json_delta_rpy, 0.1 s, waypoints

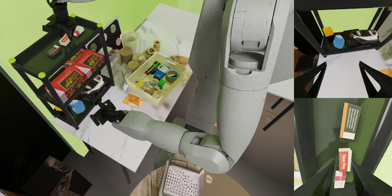R 704 152 465, 8 11 -99, 99 12 10, 43. L 517 289 147, 84 -18 -51, -21 -98 1, 89. Camera 47 654 1022, 25 -52 -82, -90 -44 0

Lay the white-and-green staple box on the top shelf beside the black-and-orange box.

{"right": {"position": {"x": -18.4, "y": -5.2, "z": 47.2}, "rotation": {"roll": 0.6, "pitch": -1.2, "yaw": -0.1}, "grip": 0.49}, "left": {"position": {"x": 0.0, "y": 0.2, "z": 0.1}, "rotation": {"roll": 0.0, "pitch": -0.4, "yaw": 0.7}, "grip": 1.00}}
